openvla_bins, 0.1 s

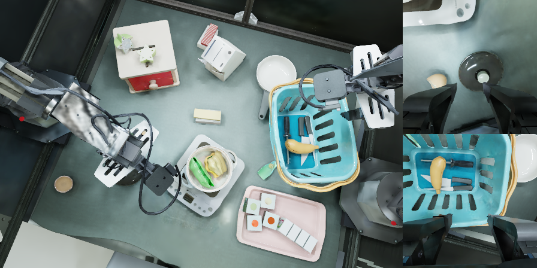R 309 -71 559, -2 15 99, -8 -99 14, 46. L -168 55 629, -11 22 97, -62 74 -24, 40. Camera 719, 1 -23 -97

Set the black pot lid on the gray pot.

128 128 128 128 128 128 187 124 130 130 127 129 127 160
